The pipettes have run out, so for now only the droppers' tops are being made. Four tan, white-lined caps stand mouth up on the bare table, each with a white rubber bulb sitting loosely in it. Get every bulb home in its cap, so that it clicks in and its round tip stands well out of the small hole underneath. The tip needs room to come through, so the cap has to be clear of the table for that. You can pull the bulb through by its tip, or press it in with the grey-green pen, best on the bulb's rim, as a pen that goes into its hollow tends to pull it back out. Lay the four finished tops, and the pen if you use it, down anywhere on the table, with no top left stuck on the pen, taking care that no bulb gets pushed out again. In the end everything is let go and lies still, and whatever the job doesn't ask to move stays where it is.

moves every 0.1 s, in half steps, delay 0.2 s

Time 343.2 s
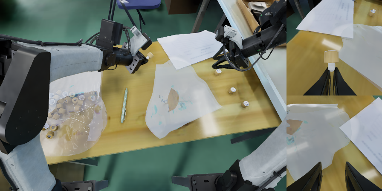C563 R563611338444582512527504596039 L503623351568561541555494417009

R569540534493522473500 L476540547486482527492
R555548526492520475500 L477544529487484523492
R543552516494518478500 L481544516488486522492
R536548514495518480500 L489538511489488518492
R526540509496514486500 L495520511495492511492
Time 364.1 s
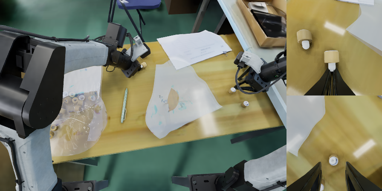C563 R588625324469593519554500584039 L496637351553578534555499416007

hold
hold
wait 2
R503518497 L499498502500498500514
R505534495 L499498502500498500513
R505536495 L500498500500498500510
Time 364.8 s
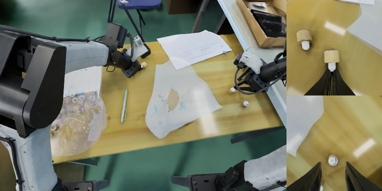C563 R588625324470593520554500584039 L496637351553578534555499416008

R507532498
R509524505
R509522505
R507522504
R505516504
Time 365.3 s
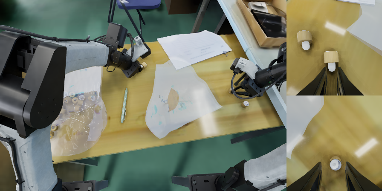C563 R588632323469593518555502583039 L496637351553578534555500416019

R505512504
R505512504
R503516503
R504516501
R502510501
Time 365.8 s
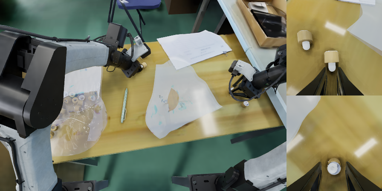C563 R589635323470593519555501583039 L496637351553578534555500417019

R504502501
hold
hold
hold
R502498501500498500461 L500482500
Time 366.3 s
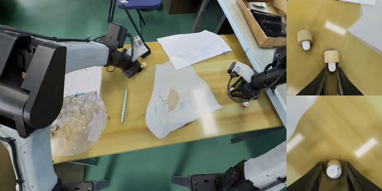C563 R589637323470593519555501583039 L496637351553578534555500417019

R500498500500498500461 L500466500
R499498502500498500480 L497440497502506494500
R499498502500498500480 L495414496506508487500
R499466502501496504480 L494394492510514478500
R499432502502494509490 L494386490514518473500
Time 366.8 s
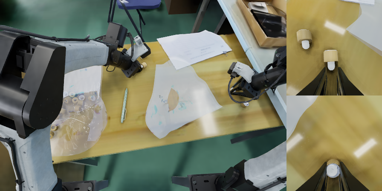C563 R589637323470593519554500584021 L496636350553578533555499416019

R491406502504486516490 L493408479512518472500
R476394495506480524490 L498438464507518475500
R462400487504478530490 L504460455505518476500
R432422477504476532490 L511470453506516477500
R408442472503476534490 L512468456511516476500
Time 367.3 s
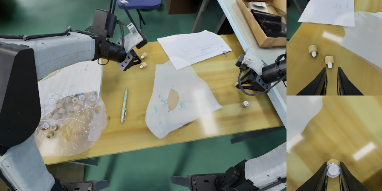C563 R590626325465592519549501587021 L496621348565568534549497413019

R393456468503476534490 L512464456513514475500
R411460477505482526490 L511462474512512478500
R410458479508482525490 L514462473512512478500
R410456481510482525490 L515466469512512478500
R396458477508480529490 L515472452510512478500
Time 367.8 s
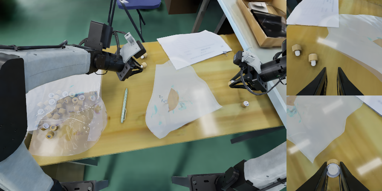C563 R578620321448585513536508593021 L498620339573561530542494409019

R412460482508484525490 L515470463510510480500
R412460482510486525490 L518466466512512478500
R410460481510484525490 L518466464515512477500
R398458478510482530490 L521470454513514477500
R417460485510486524490 L521470462512512480500
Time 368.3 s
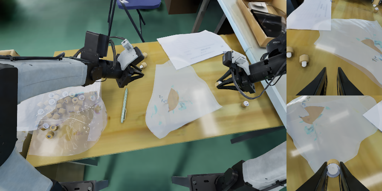C563 R563617318437577508524510597021 L498620332579553530539494408019

R416460483510486525490 L520466464512512478500
R414460482510486525490 L520466460513512477500
R400458480510482530490 L520470452513514477500
R419462486510486525490 L519470462512512480500
R420460488511488526490 L520468464514514479500
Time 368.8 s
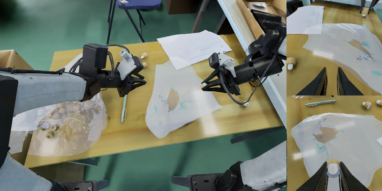C563 R548615315427568501511510599021 L501620324585545527534493406019

R417460485511488526490 L519468462514514479500
R403458481510484530490 L518470451513514477500
R421460486510488525490 L515470461512512480500
R424460489509490527490 L518468464512512478500
R428462488508490525490 L521466470514512479500
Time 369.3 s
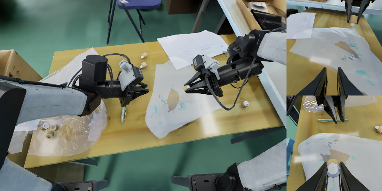C563 R532612311419559494497507600021 L503620315590536524528493404019

R425462485508490525490 L522470467514512481500
R431462487506492524490 L519476470511512482500
R445464489504494522490 L520482479509510484500
R454464493503496519490 L521486485506510485500
R460466493503496518490 L520494487505510489500
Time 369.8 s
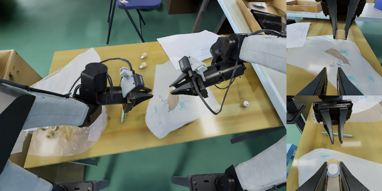C563 R520611309414550488488504599021 L506617310594526522523497403019

R465470492502498515490 L516496486503508490500
R467472493502498515490 L514496487503508490500
R473474492501498513490 L511500489502506492500
R481474493501500511490 L513502491502506494500
R485474494499500510490 L514502494502506494500
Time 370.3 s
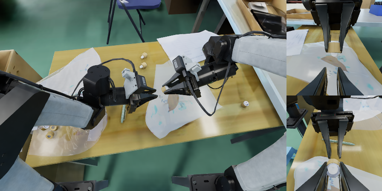C563 R515609308412546486484501599021 L510615309596519519520499402019

R489476495500502508490 L516502494502506494500
R490476493500502508490 L511502497500506494500
R490476493500500508490 L506498500501504496500
R490478493500500506490 L504496501
R493484496 L502494501
